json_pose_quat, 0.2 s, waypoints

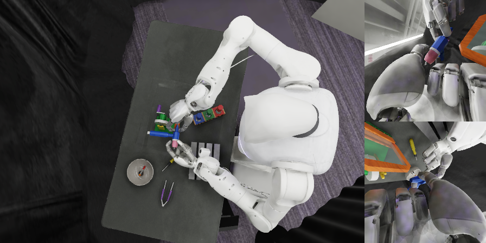R 449 39 188, 1 53 -85, -100 3 1, 13, tips -46 -78 195, -46 -99 193, -28 -72 101, -7 -73 95, 13 -82 86. L 449 94 190, 46 -74 49, 77 7 -63, 37, tips -50 67 196, -48 114 196, -26 75 101, -7 77 96, 12 80 85. Camera 393 244 1402, 3 -20 -98, -99 -14 0
{"right": {"position": [0.449, 0.039, 0.188], "rotation": [0.195, -0.670, 0.689, 0.197], "gripper": 0.013, "thumb": [-0.046, -0.078, 0.195], "index": [-0.046, -0.099, 0.193], "middle": [-0.028, -0.072, 0.101], "ring": [-0.007, -0.073, 0.095], "little": [0.013, -0.082, 0.086]}, "left": {"position": [0.449, 0.094, 0.190], "rotation": [0.528, 0.050, 0.504, -0.681], "gripper": 0.037, "thumb": [-0.050, 0.067, 0.196], "index": [-0.048, 0.114, 0.196], "middle": [-0.026, 0.075, 0.101], "ring": [-0.007, 0.077, 0.096], "little": [0.012, 0.080, 0.085]}}

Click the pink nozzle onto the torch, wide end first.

{"right": {"position": [0.450, 0.038, 0.188], "rotation": [0.195, -0.669, 0.690, 0.197], "gripper": 0.000, "thumb": [-0.047, -0.078, 0.195]}, "left": {"rotation": [0.529, 0.050, 0.504, -0.681], "gripper": 0.040, "thumb": [-0.050, 0.068, 0.196], "index": [-0.048, 0.113, 0.196]}}
